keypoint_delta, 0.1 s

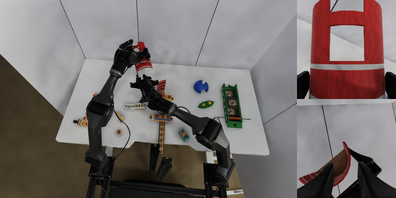R -37 761 563, -31 39 87, -95 -19 -26, 29. L -40 753 688, 30 73 62, 87 -48 14, 94. Camera 993, 1 87 49, 100 -1 0

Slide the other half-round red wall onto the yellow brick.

R500495499494494501503496503 L500502501466521493537482504
